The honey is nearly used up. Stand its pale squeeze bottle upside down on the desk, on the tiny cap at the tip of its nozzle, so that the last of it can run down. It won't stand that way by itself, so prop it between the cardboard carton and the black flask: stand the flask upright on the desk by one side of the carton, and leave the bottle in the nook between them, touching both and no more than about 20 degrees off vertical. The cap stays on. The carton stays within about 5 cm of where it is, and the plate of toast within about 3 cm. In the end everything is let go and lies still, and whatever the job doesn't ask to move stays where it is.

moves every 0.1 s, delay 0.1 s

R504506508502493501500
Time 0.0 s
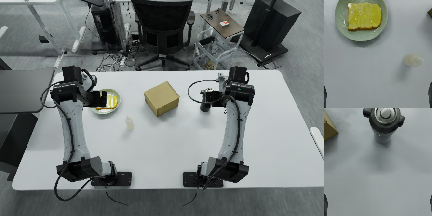C558 R558675365499588547600501500098 L420674363499589546600501501099

R508512515503487501500
R511518523505480502500
R510520530507475502500
R509519533509472503500
R507516533510470503500
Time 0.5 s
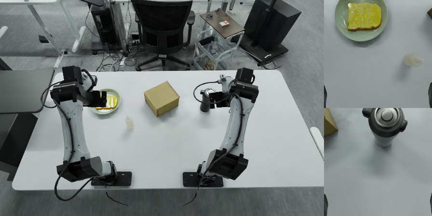C558 R563682370491588546599503515098 L420674363499589546600501501099

R507515533511469503500
R506515531511469503500
R506514531512469503500
R506511531512470503500
R507508531513470503500
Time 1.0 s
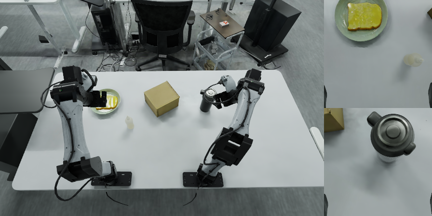C558 R568692380471585545589506546098 L420674363499589546600501501099

R506507528513472503500
R502504518510478504500
R499503513508480504500
R498500511507483504500
R498501510506484505500
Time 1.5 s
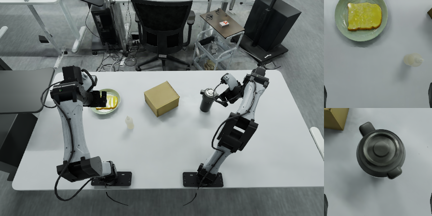C558 R573697390459580544573500569098 L420674363499589546600501501099

R498503507504487505500
R496502503502490505500
R496500502502491505500
R496499502502492506500
R497500503502492506500
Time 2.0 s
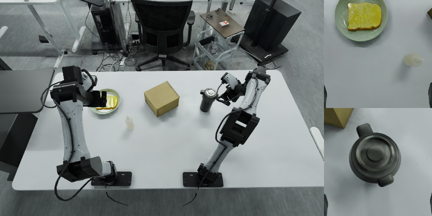C558 R575700394453578541563497578098 L420674363499589546600501501099

R497502503501492506500
R497501502500494506500
R495499500500496506500
R494497497500497506500
R494496496499498506500
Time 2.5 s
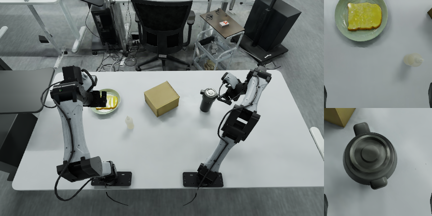C558 R576701396449577539557496582098 L420674363499589546600501501098

R495496497499499505500
R495497497499500505500
R495498497499500506500
R495498497499500506500
R495498497499500506500
R495498497499500505500
R495498498499500505500
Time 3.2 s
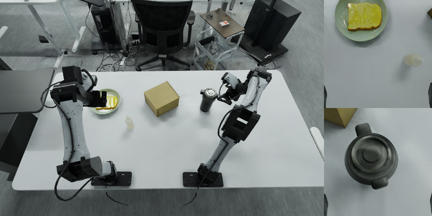C558 R576701396449576539556496583098 L420674363499589546600501501098

R495498498499500505500
R495499498499500505500
R496499498499500504500
R496499498499500504500
R496499497499500504500
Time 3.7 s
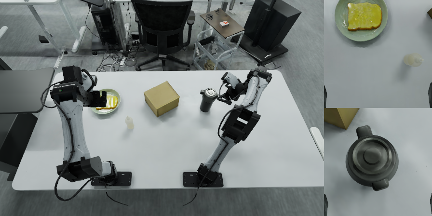C558 R575700396448576539556496583098 L420674363499589546600501501098

R496499498499500504500
R496500497498500504500
R496500497498500504500
R496500497499500504500
R497499498499500504500
R497500498499500504500
R497500498499500503500
R496500498499499503500
R496500498499499503500
R496500498499500503500
R492508500498500504500
R488517503497500504500
R484522506498500504500
R483520509499500503500
R481516512
R481512513
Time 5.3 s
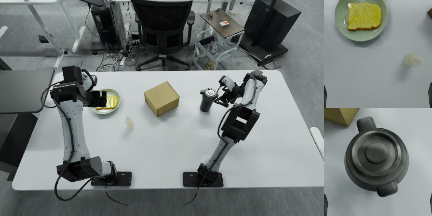C558 R573708396446576536557501582098 L420674363499589546600501501098

R482512513
R482511512
R487504510
R488503509
R489502508
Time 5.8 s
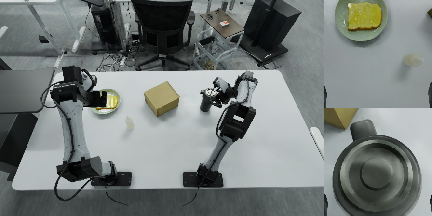C558 R568715400445575536556501583098 L420674363499589546600501501098

R488504506
R488502504
R490501504
R490501504
R490500503
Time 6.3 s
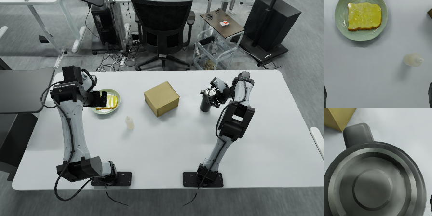C558 R565718402445575537557501582098 L420674363499589546600501501098

R490501503
R490502503
R490502502
R492500501
R493499501
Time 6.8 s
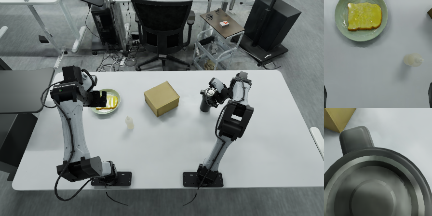C558 R564720403445575537557501582098 L420674363499589546600501501098

R494498500
R494498499
R494498499
R494498499
R494498499
R494498499
R494498499
R494498499
R494498499
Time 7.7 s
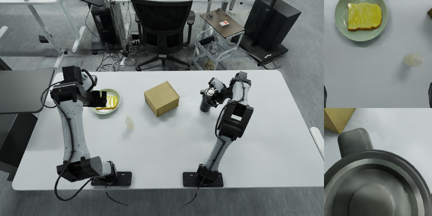C558 R563720403445575537557500582098 L420674363499589546600501501098

R496498499
R498497499
R499497499
R500497499
R500497499
R500496499
R499496499
R500496499
R500496499
R500496499
R500496499
R500496500
R500496499
R500496499
R500496499501500500492
R500496499501500500492
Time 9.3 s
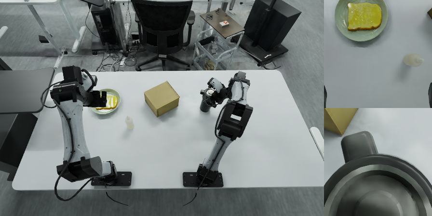C558 R562720403445575536557502582097 L420674363499589546600501501098

R500496499501500500484
R500496499501500500484
R500496500501500500484
R500496500501500500484
R500496500501500500492
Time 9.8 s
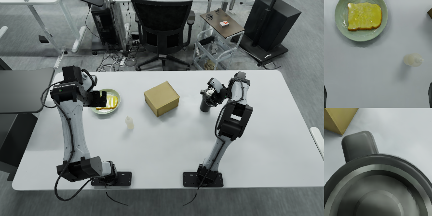C558 R562720403445575536557502582081 L420674363499589546600501501098

R500496500501500500492
R500483500501500500492
R500471499
R496459505502501500490
R490448510504502500490
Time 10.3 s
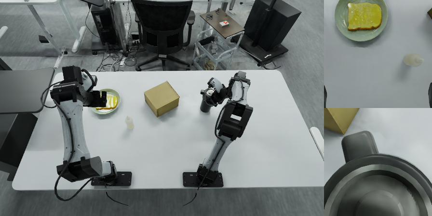C558 R562718402445576535557503582081 L420674363499589546600501501098

R478458519504502501490
R468470524503502501490
R465480526503503501490
R466485530503504501490
R470488535505505501490
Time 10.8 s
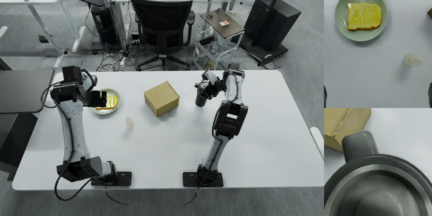C558 R552710408445576535557504582081 L420674363499589546600501501098

R472489540506506500490
R472492544506505500490
R471496546505505501490
R470498546505505501490
R470499544505506501490
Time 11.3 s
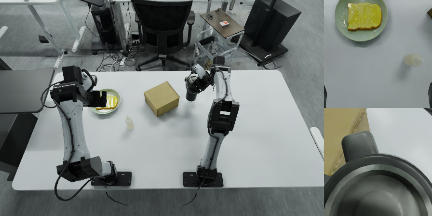C558 R538709418446576537560504580081 L420674363499589546600501501098

R469496544506506501490
R469494545507505501490
R469494546507505501490
R470494545507505501490
R477495538507505500490
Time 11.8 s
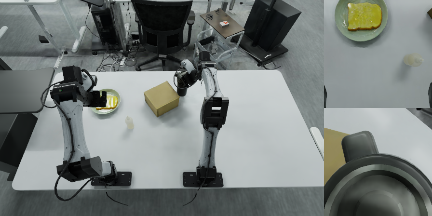C558 R524711429448576538563504577081 L420674363499589546600501501098

R480500529506504500490
R484503522506504501490
R489501521507503501490
R491504519508502501490
R493508516507501500490
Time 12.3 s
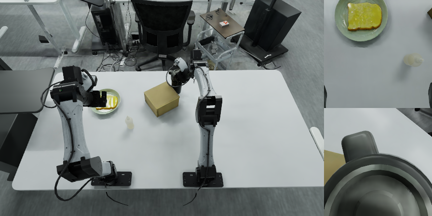C558 R516714434449576540566505575081 L420674363499589546600501501098

R494510513507501500490
R494500514508501500490
R495494516510500501490
R495492515510500500490
R496493513509500500490
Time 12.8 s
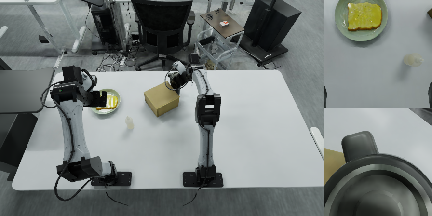C558 R515720434449577539566506575081 L420674363499589546600501501098

R496496512508500500490
R496499512507500500490
R496500512507500500490
R496500511506500500490
R497500511506500500490
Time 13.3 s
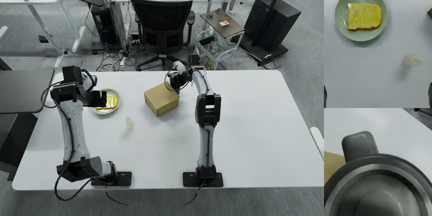C558 R515720435449575541567504574081 L420674363499589546600501501098

R497500510505500499490
R497500510505500499490
R497500510505500499490
R497500510505500499490
R497500510505500499490
R497500510505500499490
R497500510505500499490
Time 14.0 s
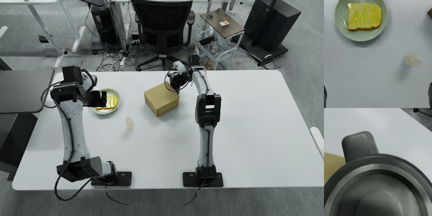C558 R515720435449575542567504574081 L420674363499589546600501501098

R498500509505500499490
R499500507503500500490
R500499505
R501499504
R501499504
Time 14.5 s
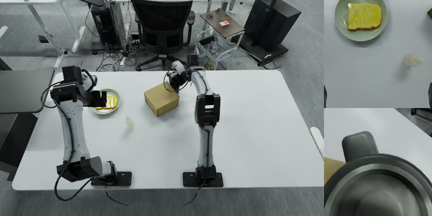C558 R514720436449574544567501575081 L420674363499589546600501501098

R501499504
R501499504
R501499504
R501499504
R501499504
R501499504
R500499504
R501499503
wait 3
R501499501501500500518
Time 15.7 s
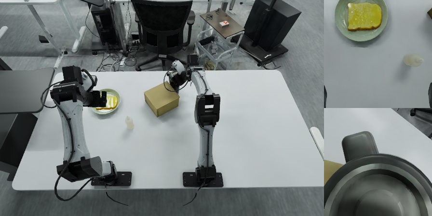C558 R514720437449574545567501575081 L420674363499589546600501501098

R501499501501500500518
R501500499500500500513
R501503496
R501504494497500500500
R501505493496500500500
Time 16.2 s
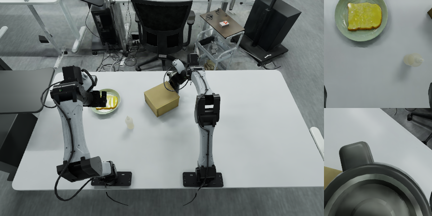C558 R514719439449572547567498575097 L420674363499589546600501501098

R507497487496500500500 L507509498502498500500
R513488482495500500500 L514517495503496500500
R517480476495500500500 L522525492506494500500
R521471471495500499500 L523523493510491501500
R520465471497500499500 L518519497511489501500
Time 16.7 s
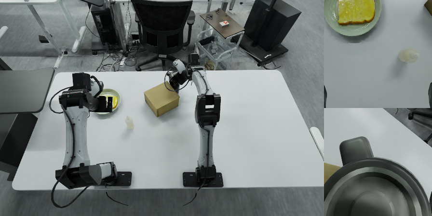C558 R515718438449572546566499575097 L426683360500589546600500501098

R517465468496500502500 L516518500512487501494
R514470467494501505500 L516520502512485501494
R513477465492502507500 L516523501511485501500
R509486464489503510500 L516522500512484500500
R504492465487505514500 L515522500513483500500
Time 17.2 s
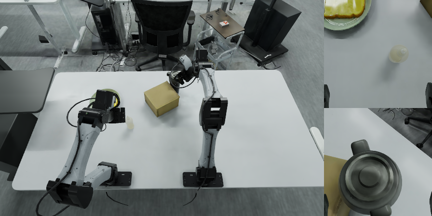C558 R522705433447569549568500574097 L437695356495585552600502507093

R499495467487506516500 L515521500513484500500
R498494469487507517500 L515521500513483500495
R497490472489507518500 L515521500513482500495
R498486475491507517500 L513518500513483500500
R498485474490508520500 L512519500513483499500
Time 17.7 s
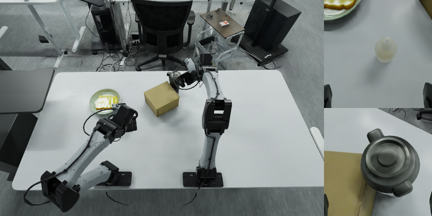C558 R522705425439565545571521567097 L448708353489580558599502516089

R498484472490509522500 L512521500512483500500
R497485470489510524496 L511519500511485500500
R497484470488511525500 L507514501510486500500
R496482472489511526500 L499504503509488499500
R497482473489511526500 L495498504507491500500
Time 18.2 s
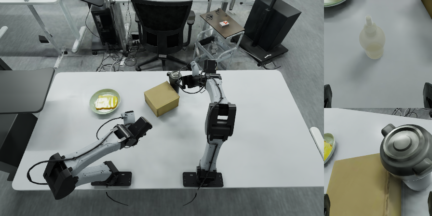C558 R522702417429554546570546555094 L456717351482576563596501527088

R497482474489511526500 L493496504505494501500
R498482475489511526500 L493498502504496502500
R498482475490511526500 L493498502503497503500
R498482475490511526500 L493499501503497503500
R499482476490511526495 L493499501502497504500
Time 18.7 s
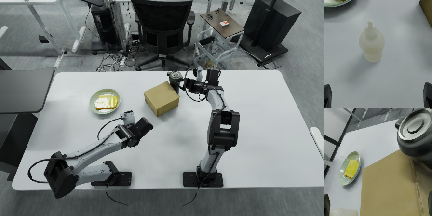C558 R521699409422537551559572537094 L456717352481574565595497532088

R499481477490511526495 L493499500502498504500
R500482478491511526500 L493499500502498504500
R500482478491511525500 L493499500502498504500
R501482478491511525500 L493499500502498504500
R502481479491512525500 L493499500501498504500
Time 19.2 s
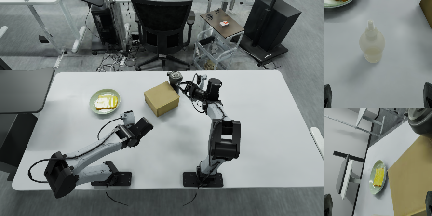C558 R520696401421521557537591519089 L456717352480573565595497532088

R502484485494509518500 L493499500501498504500
R503486487494509516500 L493499500501498504500
R503488489495510515500 L493499500501498504500
R503493486493510514500 L493499500501498504500
R504495489495509511500 L494499500501499503500
